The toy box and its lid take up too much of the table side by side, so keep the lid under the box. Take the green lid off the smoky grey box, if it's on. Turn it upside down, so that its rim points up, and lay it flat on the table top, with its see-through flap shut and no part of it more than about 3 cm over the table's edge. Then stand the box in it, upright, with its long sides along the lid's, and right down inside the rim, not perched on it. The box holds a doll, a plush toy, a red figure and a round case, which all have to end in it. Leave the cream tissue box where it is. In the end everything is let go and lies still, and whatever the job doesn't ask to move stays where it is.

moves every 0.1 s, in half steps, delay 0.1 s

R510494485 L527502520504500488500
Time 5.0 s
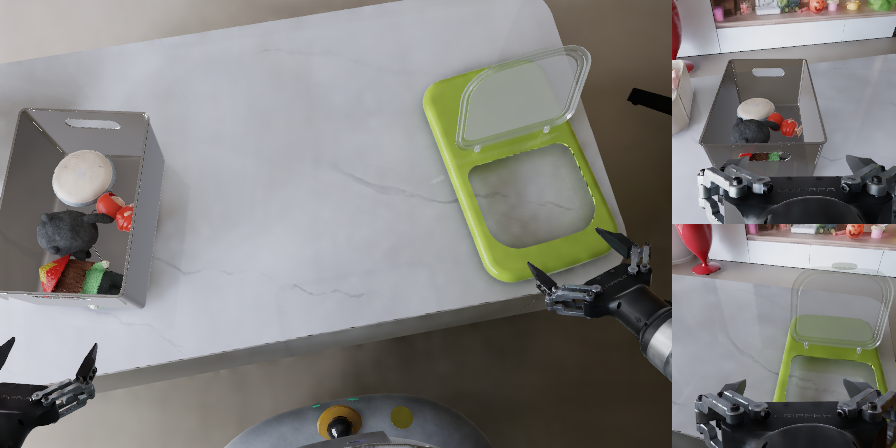C573 R572706308464558573590500544104e588663163 L412705280510558581599496491104e449669141

R522488473 L553504540507500479500
R537482457e514430460 L581506565509502465500e476528525
R544478448e517410454 L599504578511506457500e463534533
R550482439 L609506581506510458500
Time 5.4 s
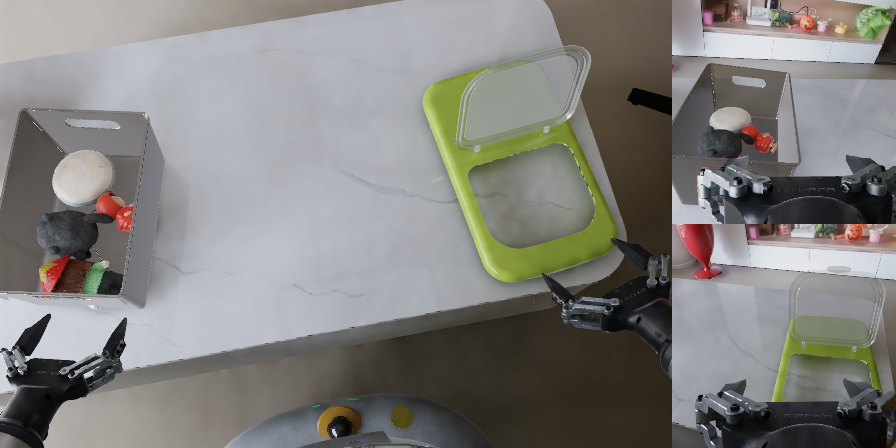C573 R577703302464557573590501544104e588656159 L425705290521551584597478489104e447673145

R550480439 L607500583504510460500
R549482447e491426466 L606490587504510460500e425538557
R543486454e500424474 L606492585500512462500
R534492463 L609498579493516469500
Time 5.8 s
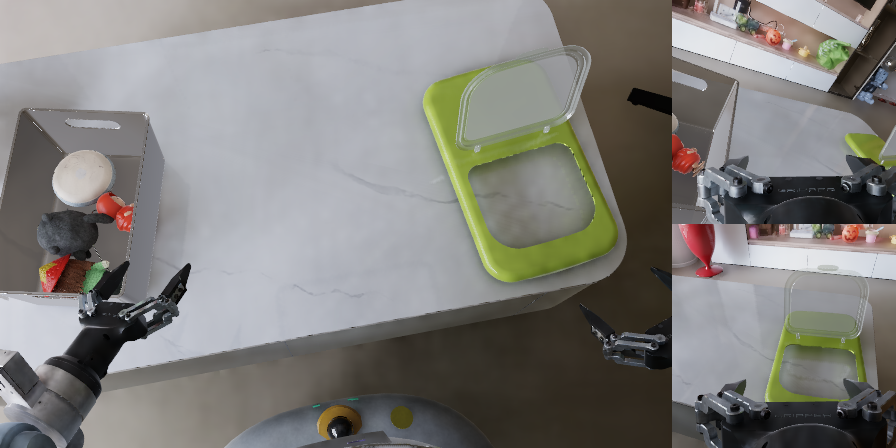C573 R585698292464557573590501544104e587642151 L446704307540539583585451482104e437682157

R527492470 L609492581491516468500e388526598
R517494480e505458491 L609490579488516472500e400524614
R512498486e513454494 L607492581486514476500
R505504491 L609490581485514478500
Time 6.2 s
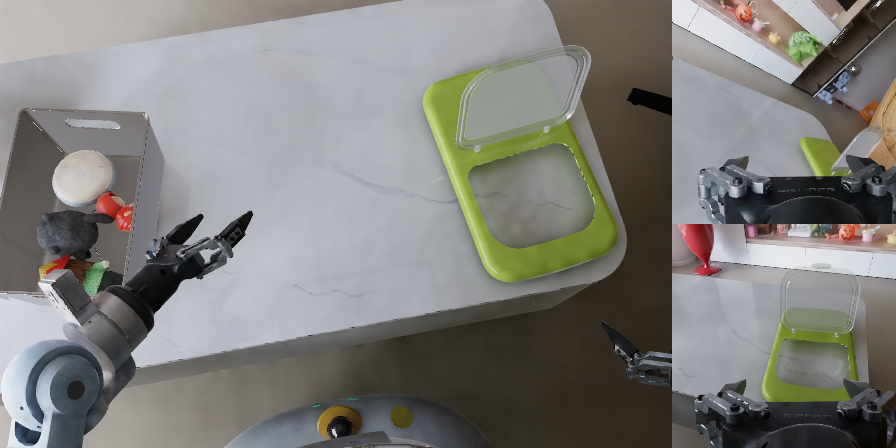C573 R589696287464558573590500544104e587633149 L468702323556534576570431480104e417687176

R503504496 L609490579483514479500e464522644
L609492579481514481500e475516648
Re520466503 L607492581480512485500
Re524458504 L609494579478510485500
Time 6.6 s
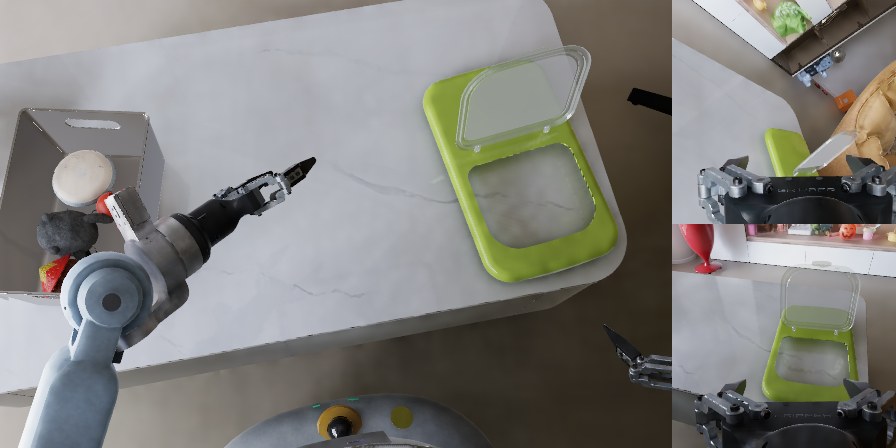C573 R590696286464558573590500544104e588630149 L490700339567534565556419485104e413692204

R501504494 L614494578476510484500e537506641
R502500500 L610500577475508488500e544494638
L609500579475508488500
Re519464505 L612502578474506488500
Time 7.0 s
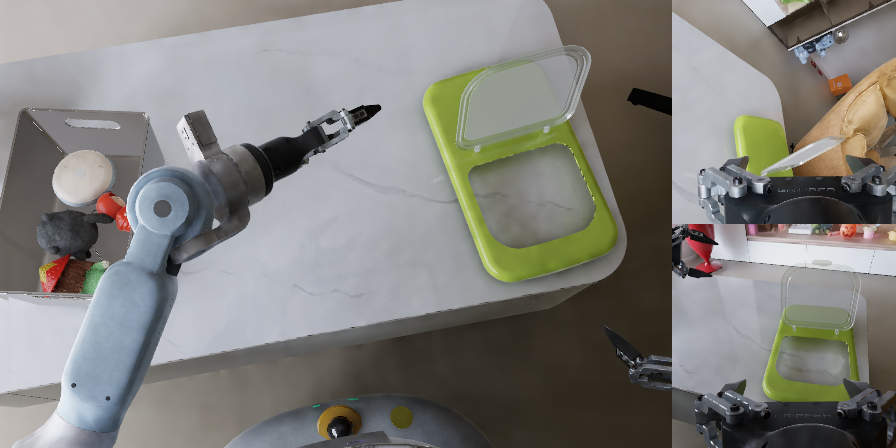C573 R590696286464559573590501544104e591626149 L513699354575537554546411496104e422694232

Re523458506 L608506577473504490500e562468623
R497504495 L599508568475504492500e546458610
L584512561478504497500
L566510546482502497500
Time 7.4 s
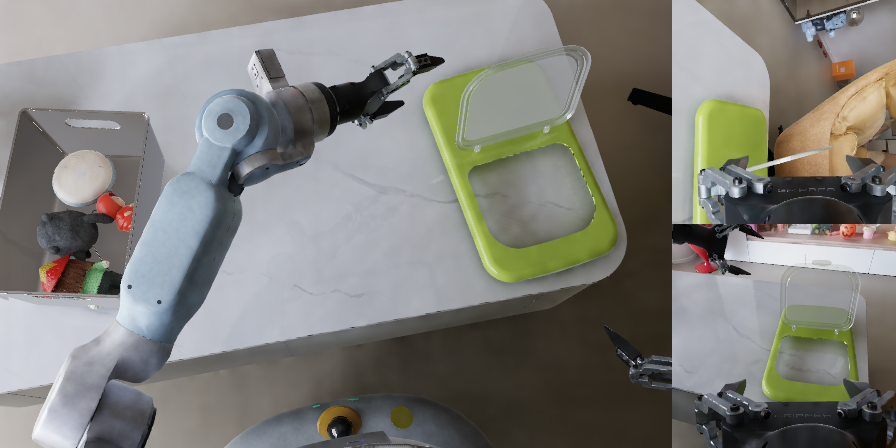C573 R590696286464559573590500544104e593622149 L534699368580540545539409511104e434688254

Re517470507 L551510536486500498500
Re519466507 L531510525490500498500e495464546
L520506515494500499500e476464539
L500508510
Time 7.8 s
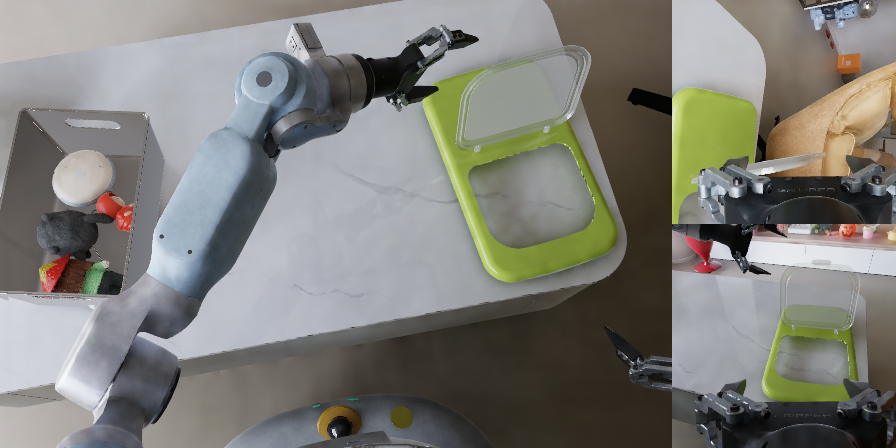C573 R590697286464559573590500544104e595619150 L544700375582541540537409519104e441683265

L502504502
hold
hold
hold
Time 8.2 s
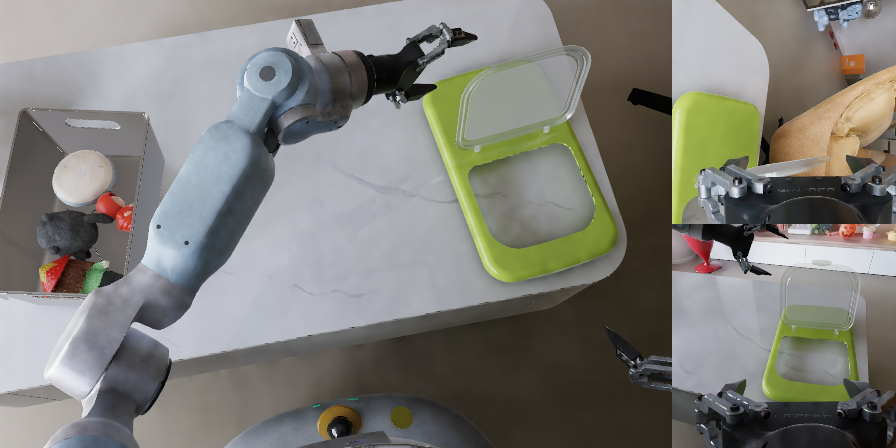C573 R590696286464558573590500544104e595618150 L544701375581542540538409519104e439680267

hold
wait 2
L519500507
L536502514
L558502517e523470536
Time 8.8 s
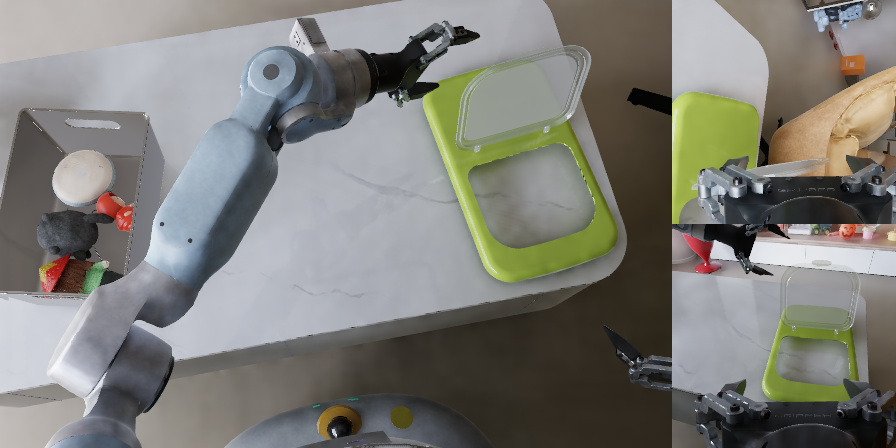C573 R590696286464558573590500544104e595618150 L547701376581542540537409519104e440679268

L563504522e522460544
L558502507
L550498489
L536494461e481490507
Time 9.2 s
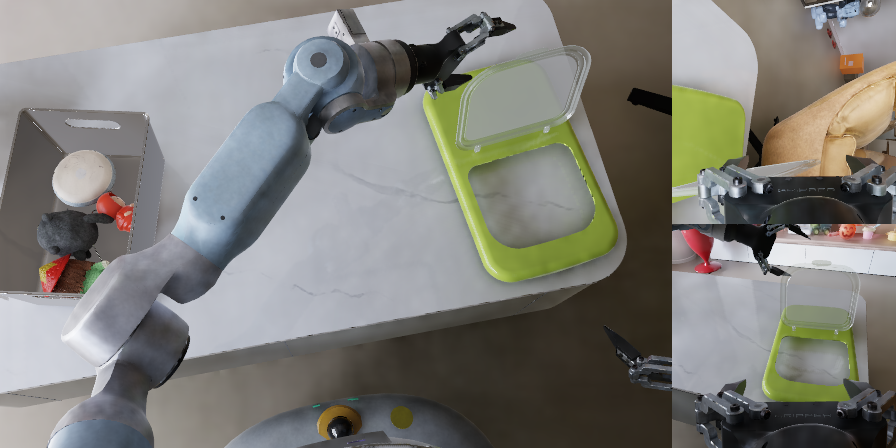C573 R590696286464558573590500544104e595618150 L559700379581542541537409519104e444675274

L529488440e469502493
L529492417
L535496404
L535512400
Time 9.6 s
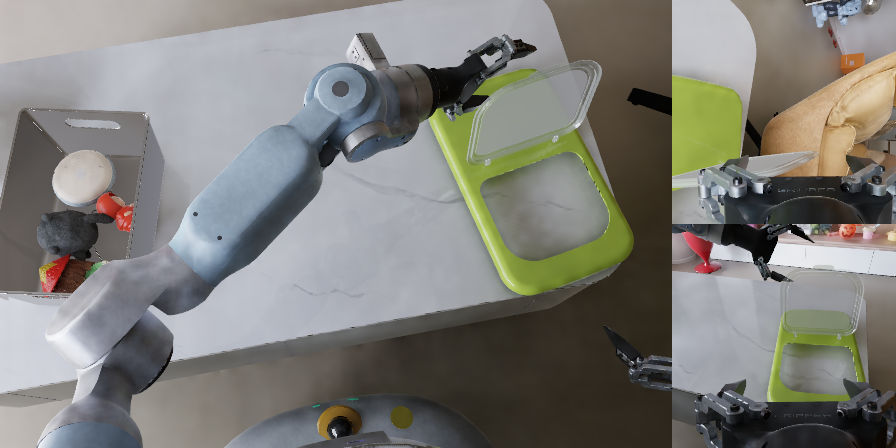C573 R590696286464558573590500544104e595618150 L565699365581543541538410520104e439676271

L535518404e481526467
L530536407e480522469
L530544411
L526560419
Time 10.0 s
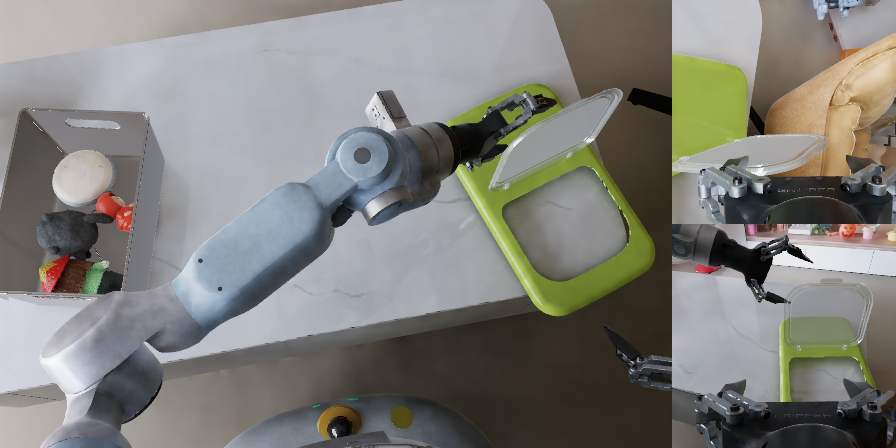C573 R590696286464558573590500544104e595618150 L570704350581542541537409519104e437681265

L525566429
L519578442
L516582450
L509584467
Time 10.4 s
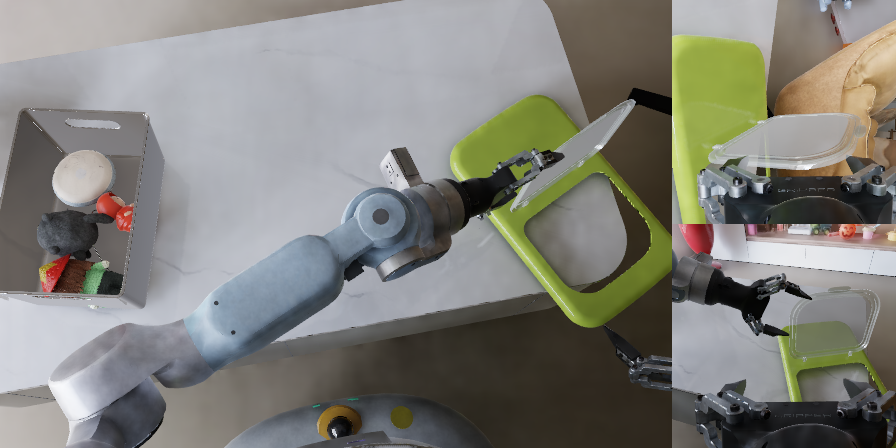C573 R590696286464558573590500544104e595618150 L574717337581541541537409518104e437687258

L505576479
L502556490e502502498
L501542492e501498504
L500526498
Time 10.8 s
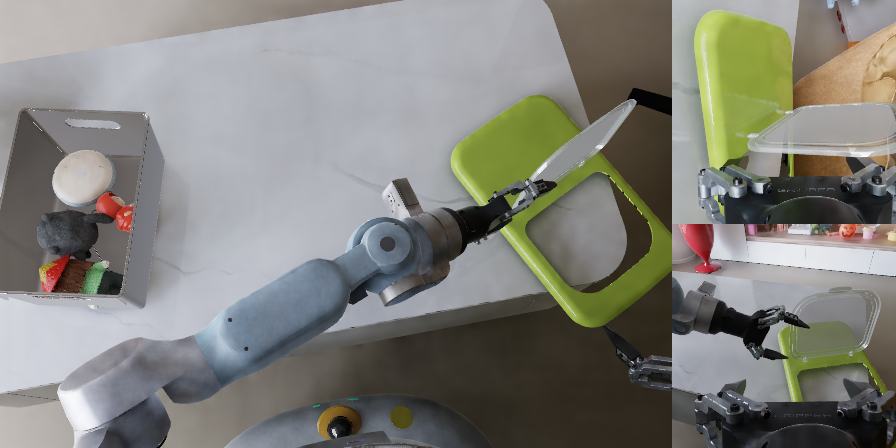C573 R590696286464558573590500544104e595618150 L576730333581542540537409519104e438689255

L500520500
L502508500
L500504498
hold
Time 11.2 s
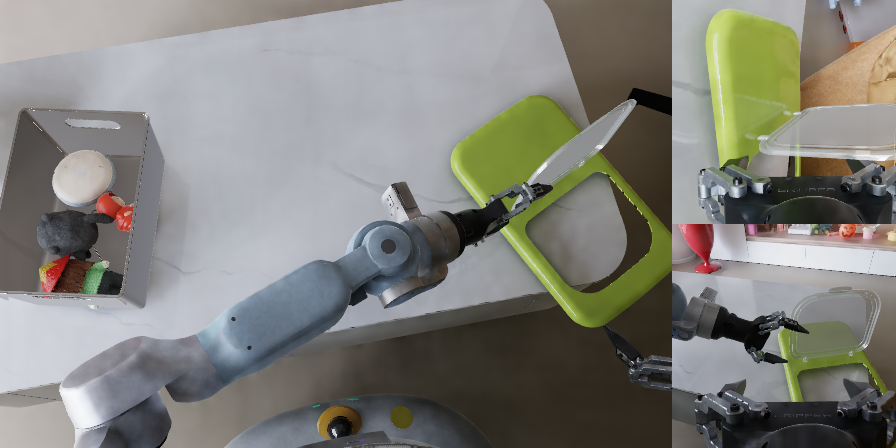C573 R590696286464558573590500544104e595618150 L575733334581542541538409519104e437689255

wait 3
L486488484504504503500
L470476471507506505500
L455458465522516515488
L451440464537524526488
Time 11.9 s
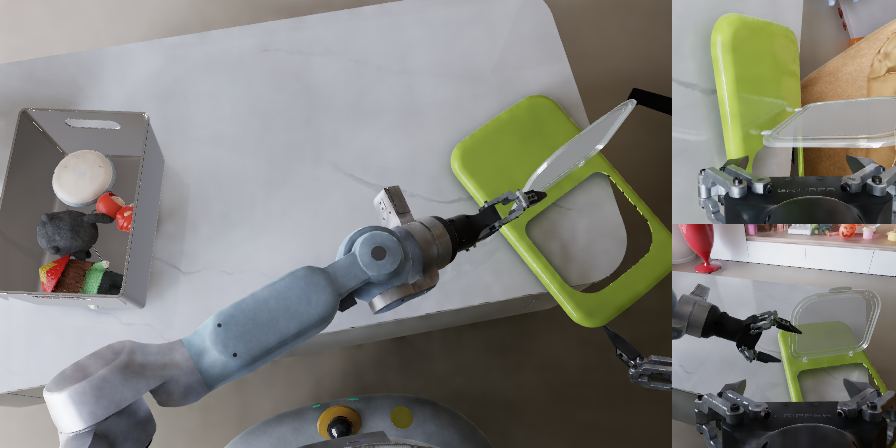C573 R590696286464558573590500544104e595618150 L571731330581544540542410514102e433688255

L461432476542528529482
L476438482544532529488
L483446493544532531485
L482452499544530533490
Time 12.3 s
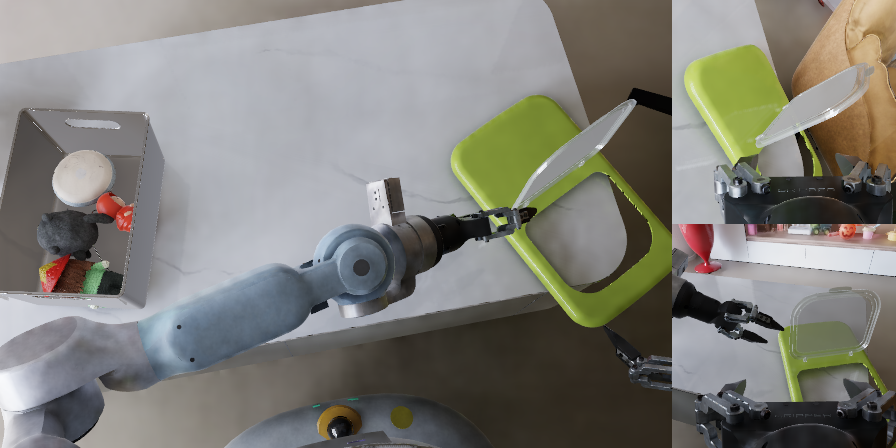C573 R590696286464558573590500544104e595618150 L563720326578550537559423478083e421679261

L490452502546530531486
L493454505544530531491e494456540
L498458510544528533486e504454543
L504454515544528531490
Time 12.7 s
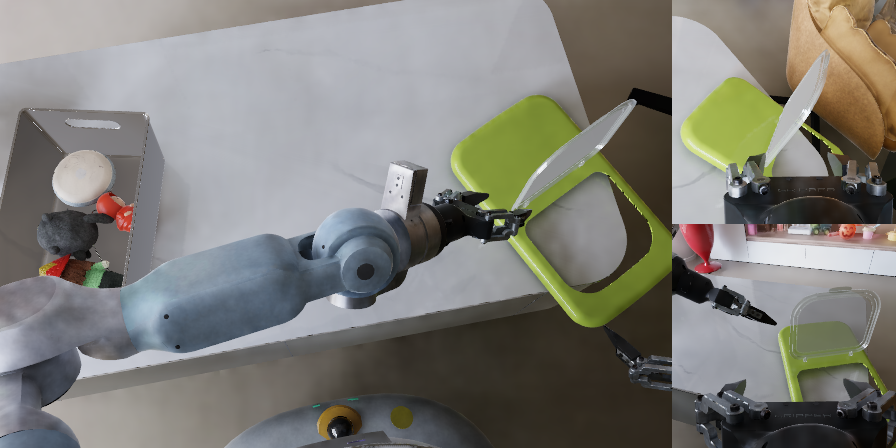C573 R590696286464558573590500544104e595618150 L561712326574556538566451444067e419668271

L511456518540528528490
L513462520535524525495
L519472521526518518500
L519478521520512513500e524442542
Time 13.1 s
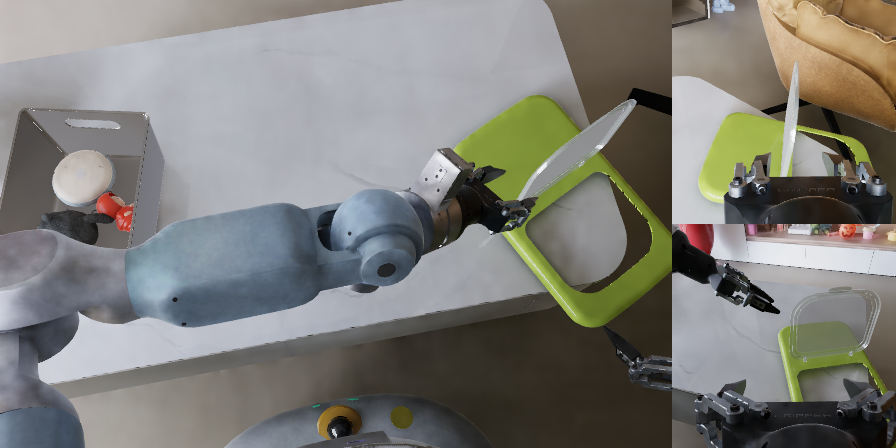C573 R590696286464558573590500544104e595618150 L563704329570559540561481423057e422657280

L514488516513506510500e519446535
L510490514509504507500
L505498509
L499500506
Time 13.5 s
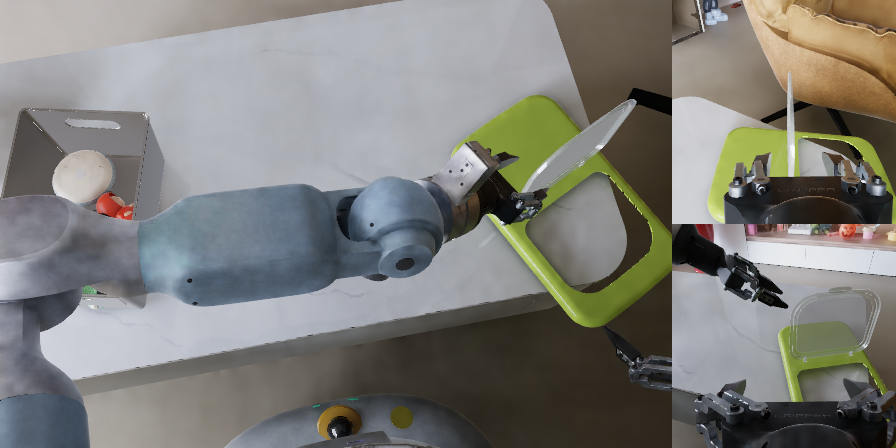C573 R590696286464558573590500544104e595618150 L566702332568560542558491419056e425649286

hold
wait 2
L509510509500500500494
L518518515500500500494
L531526523500500500489
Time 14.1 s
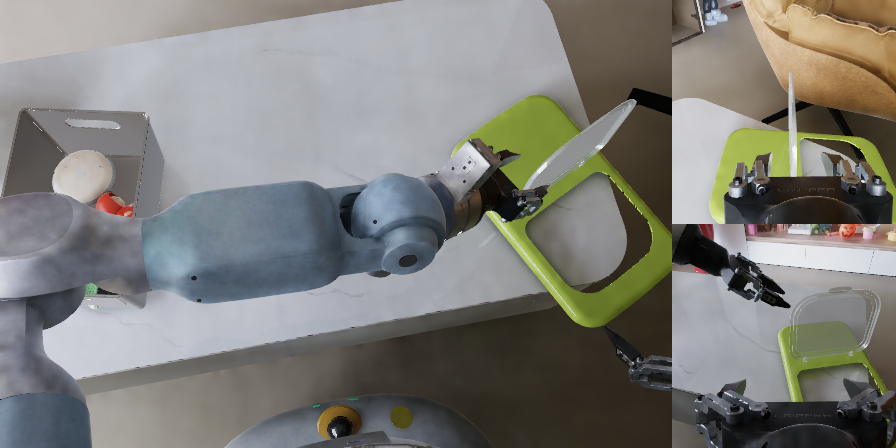C573 R590696286464558573590500544104e595618150 L567703333568560542557492419053e427649286

L536532530500500500492e543498513
L534534529498500500489e543498513
L528532527500498500492
L523524522500498500492
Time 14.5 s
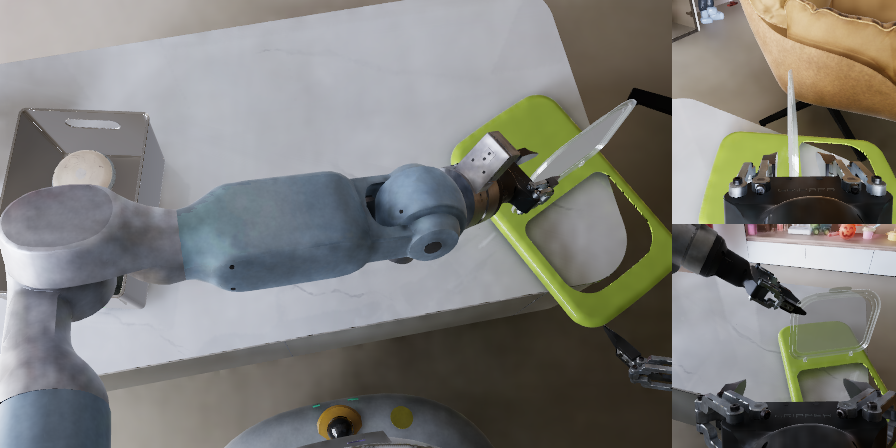C573 R590696286464558573590500544104e595618150 L575709339568560542557492418039e435650288

L521520511500500500495
L510512512
L507508505
L504504503498500500465
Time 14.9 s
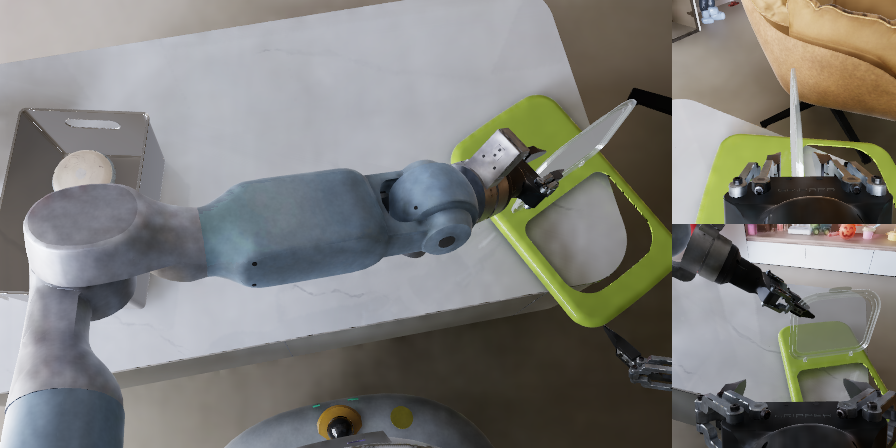C573 R590696286464558573590500544104e595618150 L577712341568560542557492418035e439651289

L504500501498500500465
L502500500500500500476
L502498500500500500495
L502498500500500500495
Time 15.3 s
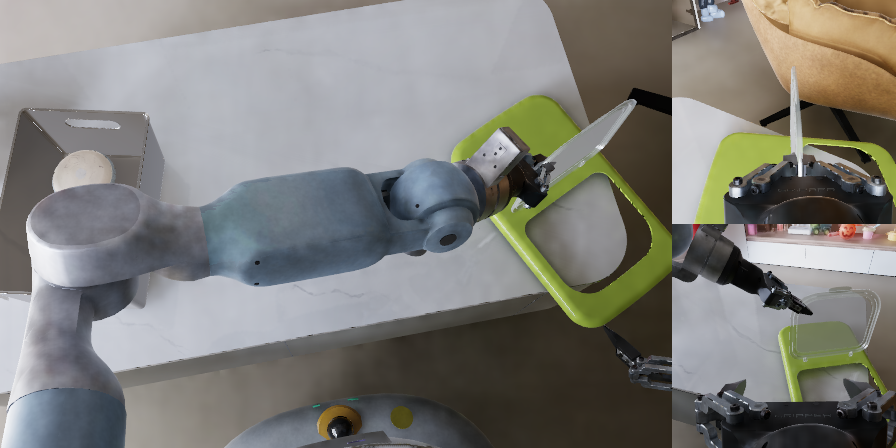C573 R590696286464558573590500544104e595618150 L578713341568560541557491418005e439651289

L502498500500500500495
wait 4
L493492505499500496495
L486484510495500491495
L470478524494502489495
L463472531492504487495
L442478550495506491495
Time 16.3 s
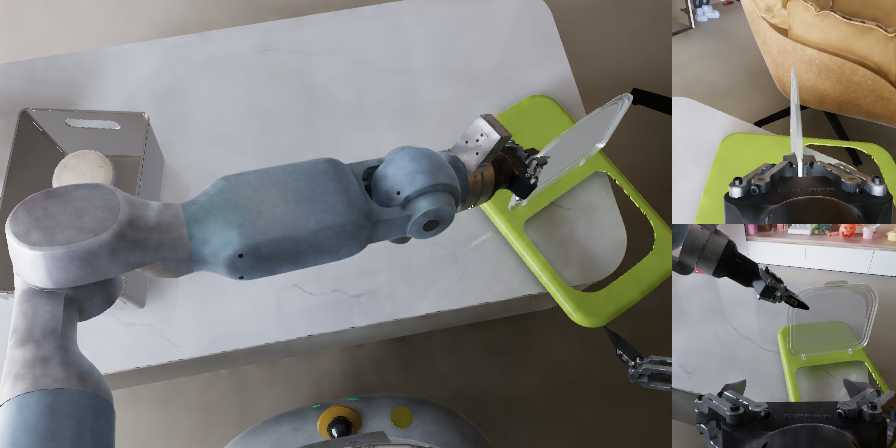C573 R590696286464558573590500544104e595618150 L573709343573558536554483418005e433649288

L428486560499508496495
L416494572500510498495
L412500574500512500495
L407502579502510500495
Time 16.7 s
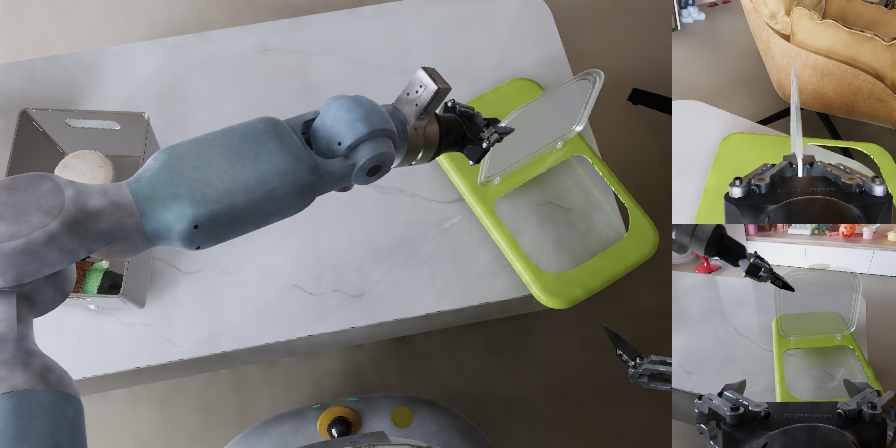C573 R590696286464558573590500544104e595618150 L559708354578556528546480413005e424643288

L407500581502510500495e480484497
L407504579504512503495e490490498
L409504579504512503495
L425508566504508501495
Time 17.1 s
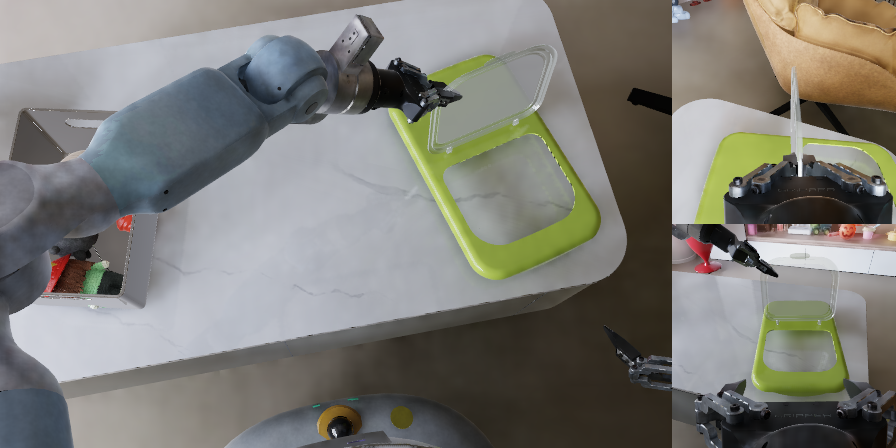C573 R590696286464558573590500544104e595618150 L543708366580556521537482409005e421640288

L440512552506506503495
L468514521504504503495
L486510512
L498504502
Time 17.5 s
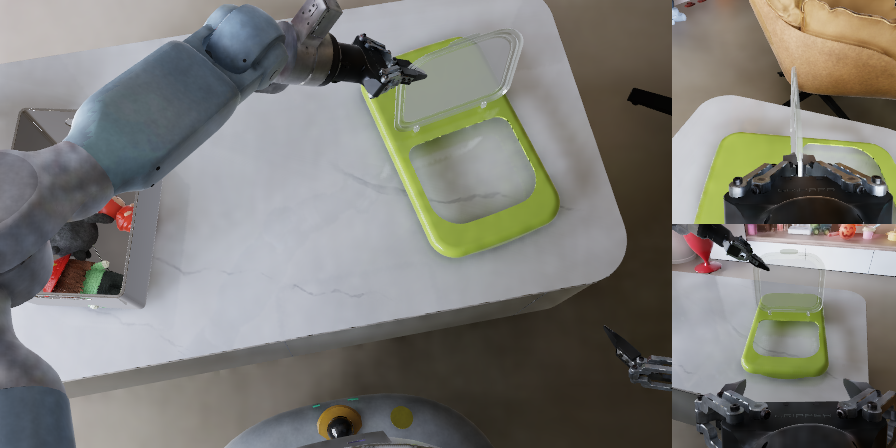C573 R590696286464558573590500544104e595618150 L533710374580557520534485407005e423638289

hold
hold
hold
L504500484512502504495
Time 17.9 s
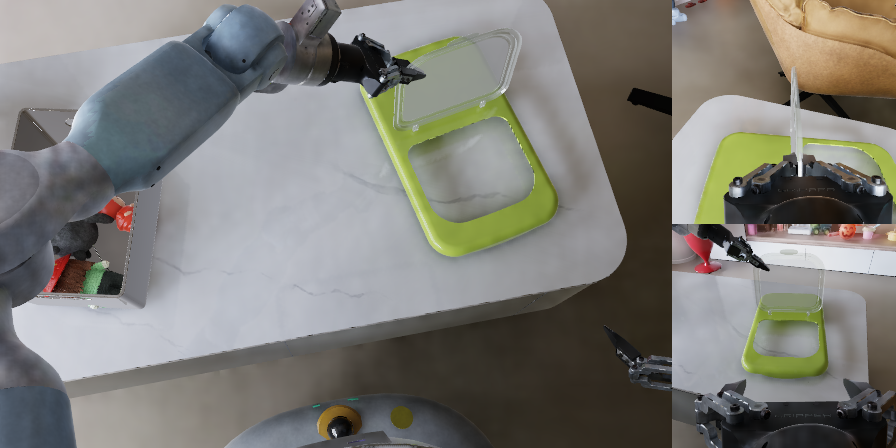C573 R590696286464558573590500544104e595618150 L533710375580557520534485407005e421638288

L510498473523502508495
L520498450533502511495
L528498437538502514495
L531502428538504514495
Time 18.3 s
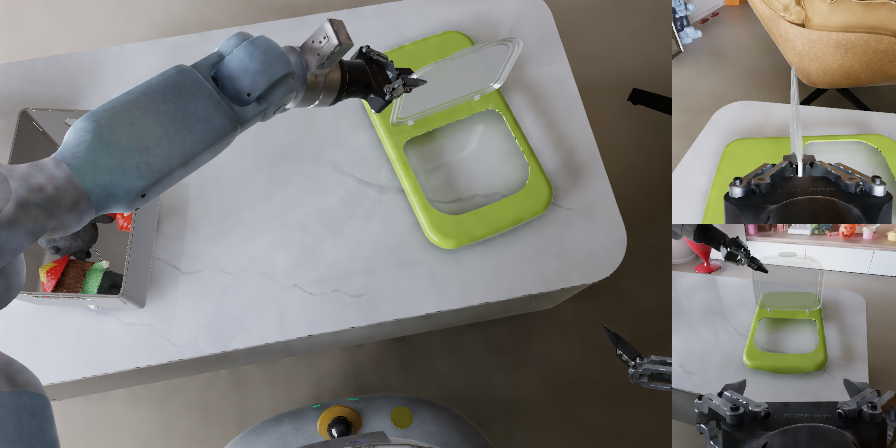C573 R590696286464558573590500544104e595618150 L534711371575558533536506407005e416638286

L533504428540506514495e473524478
L529514432540504514495e483534479
L528520433538502514495
L528526435538502516495
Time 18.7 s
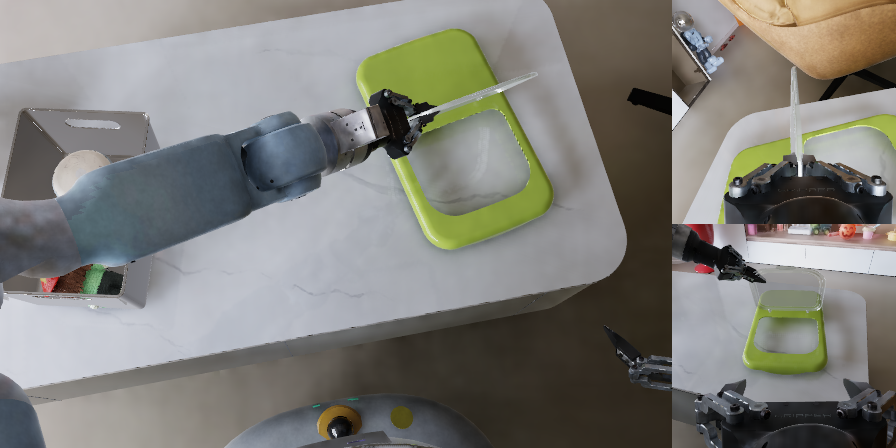C573 R590696286464558573590500544104e595618150 L539713359568552551532542415005e412643282

L525530439538502516495
L523536441538502514495e518554487
L521542444540502516495e523562483
L518550450538500516495
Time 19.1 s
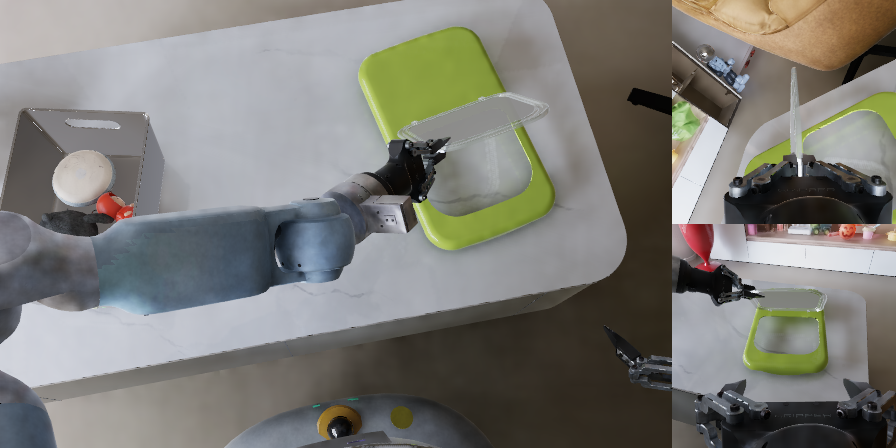C573 R590696286464558573590500544104e595618150 L542719349562542566525569432005e415651280

L519550454538502514495
L512554463540500516495
L507560469540498518495
L506556475536500516495e539564471
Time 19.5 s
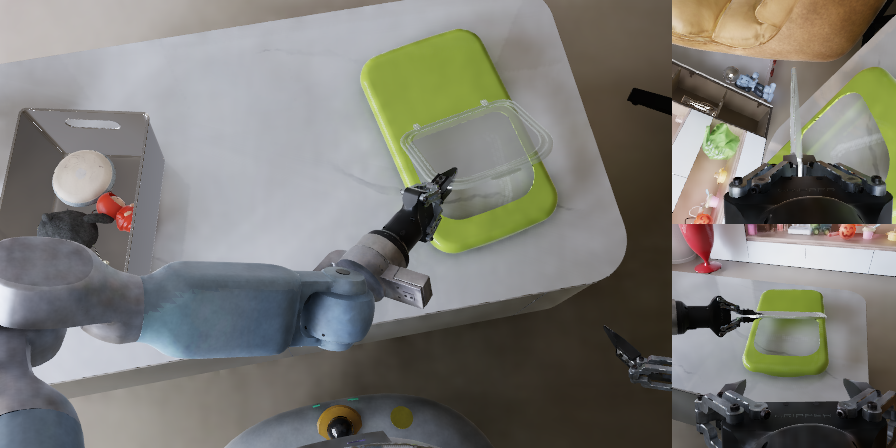C573 R590696286464558573590500544104e595618150 L546727343559529575518586453005e422661278

L503550480530500513495e531560466
L495538491521498509495
L499526494515498506495
L500510500510498503495
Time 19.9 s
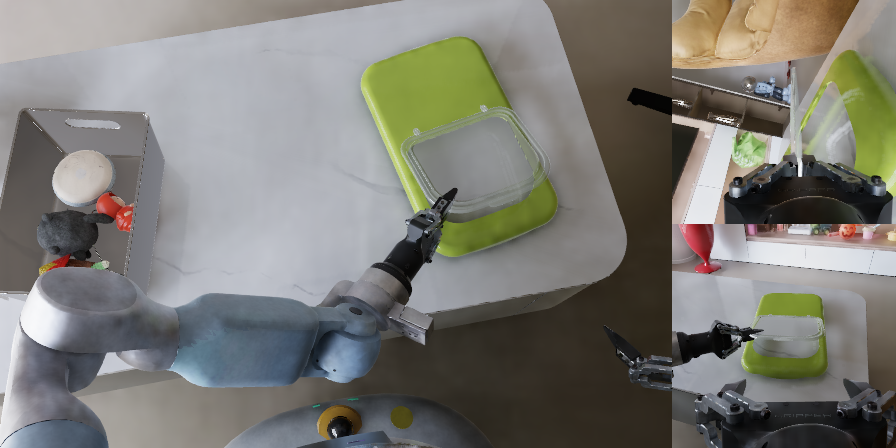C573 R590696286464558573590500544104e595618150 L547736339558519580511595470005e428670274

L500504500
hold
hold
hold
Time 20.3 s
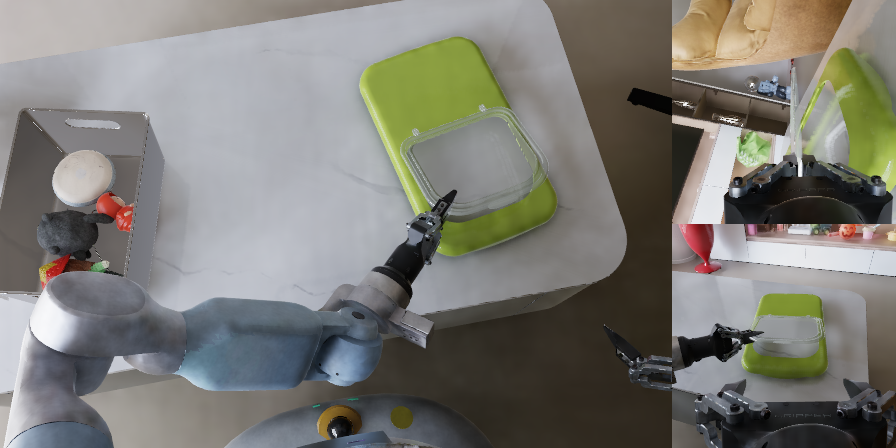C573 R590696286464558573590500544104e595618150 L547737339557518580510595472005e430672273

hold
hold
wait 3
L500500500500500500519
L500500500500500500519
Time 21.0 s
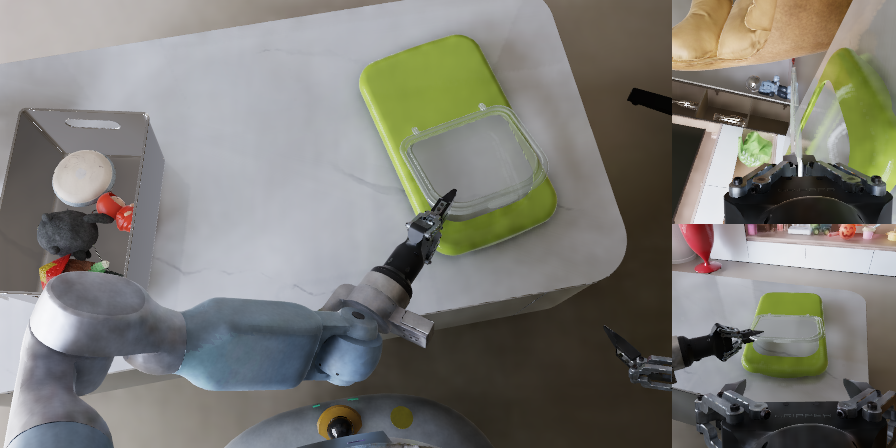C573 R590696286464558573590500544104e595618150 L547736339557517581510596473007e430672273

L500502500500500500516
L498504500498500502505
L498504500
hold
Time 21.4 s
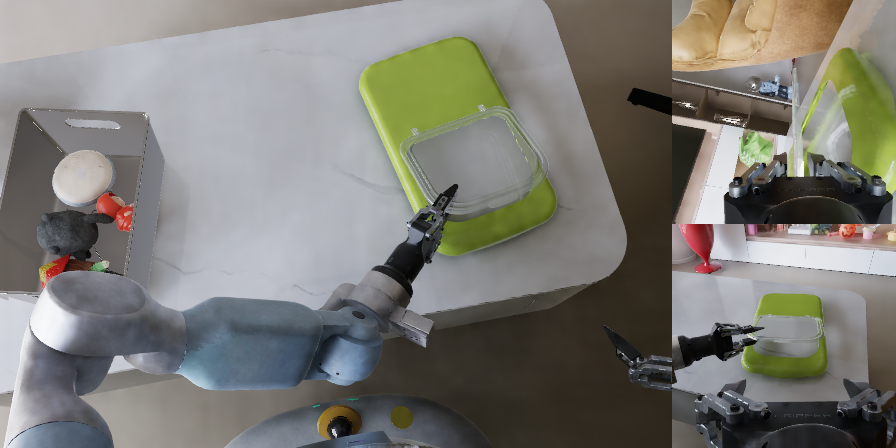C573 R590696286464558573590500544104e595618150 L547736339557517580510596473023e430671273

hold
L486500484
L472496469
L450490470500504502508
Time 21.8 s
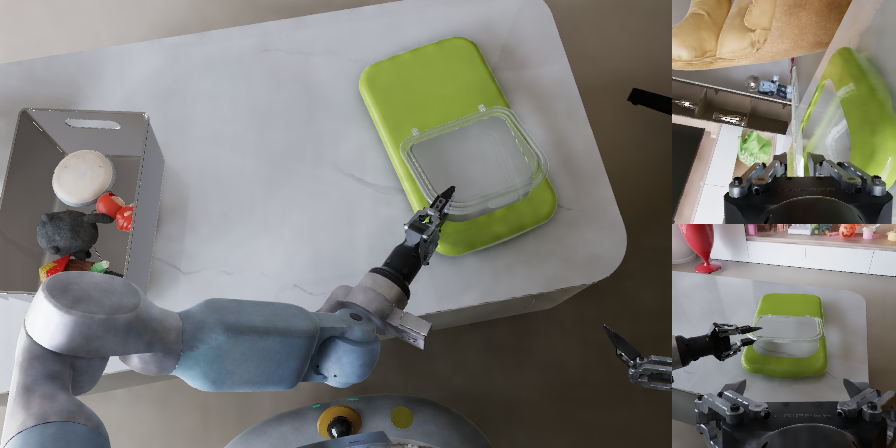C573 R590696286464558573590500544104e595618150 L543736337556518581509596472023e425669273

L435486478500508502508
L434490508500524514531e420434508
L447496526500538524528e429404528
L452494551504540529540
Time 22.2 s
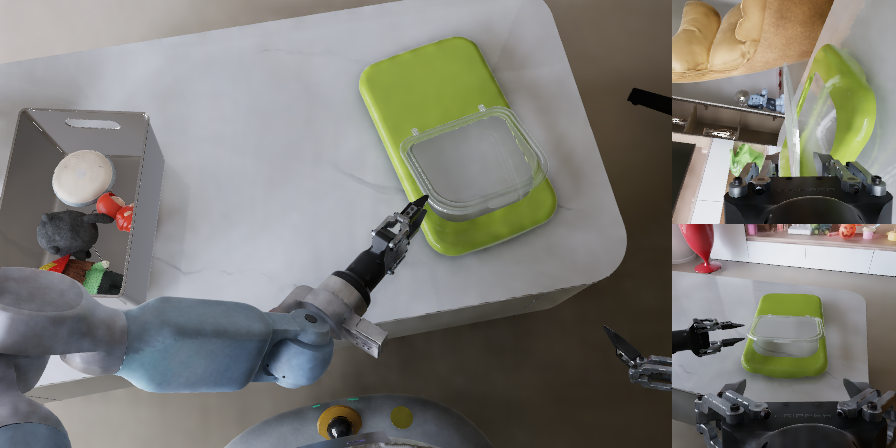C573 R590696286464558573590500544104e595618150 L533736335565523572499596470045e415662273

L466500551506544529526
L476508553506538525536
L479516556507530523524
L494518538506520515520e514486514
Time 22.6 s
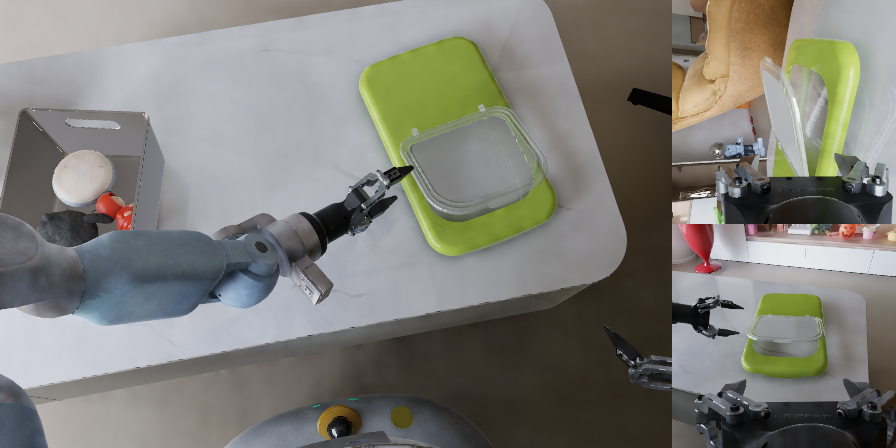C573 R590696286464558573590500544104e595618150 L527738344579536550472593478094e412645281

L495516532505510509509e510506503
L500512514500504502505
L501502506
hold
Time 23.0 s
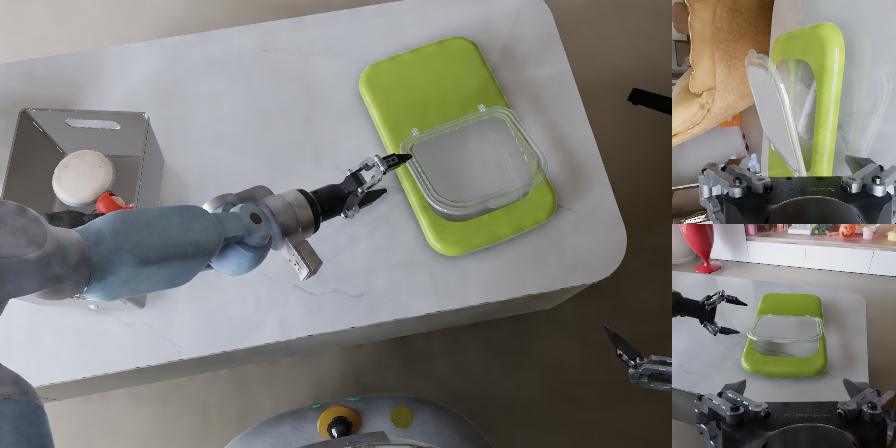C573 R590696286464558573590500544104e595618150 L527740348580538547468593481102e414644283

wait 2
L502504500
L502508500
L502512498
L504512499
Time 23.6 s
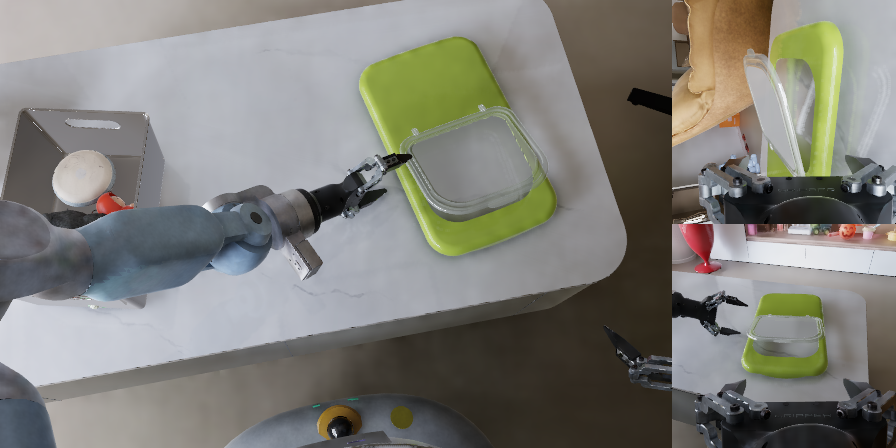C573 R590696286464558573590500544104e595618150 L527741348580538547468593481102e414645283

L504512499
L502512498e498520490
L500512498e496522489
L500514502
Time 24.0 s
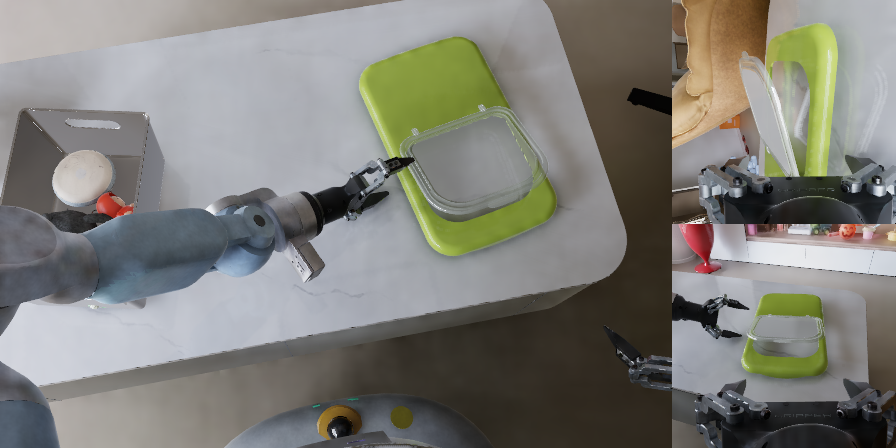C573 R590696286464558573590500544104e595618150 L528743348580538547467593481102e415647282

L502512502500498500500
L502512500
L502512500
L500514500
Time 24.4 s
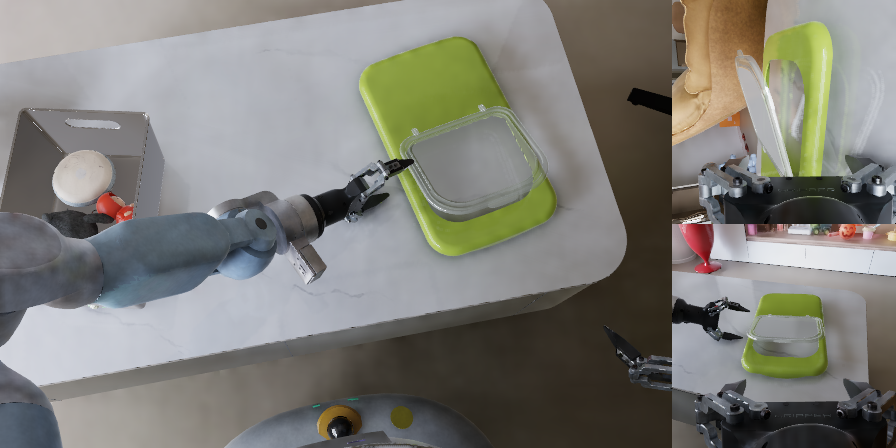C573 R590696286464558573590500544104e595618150 L528744348580537547468593481102e415649281

L500500500
L500500500500500500500
hold
hold
